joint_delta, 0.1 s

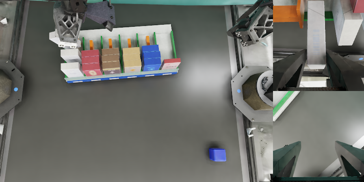R joints -43 -42 46 1 60 -1, 154 -295 215, 29 33 -90, 75 -67 0, 43. L joints 25 8 14 7 89 18, 153 203 143, -5 39 -92, -99 -11 1, 19. Camera -137 -3 677, 21 -3 -98, 1 -100 4

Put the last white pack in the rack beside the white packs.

R500500500500500500499 L506512514501472503488
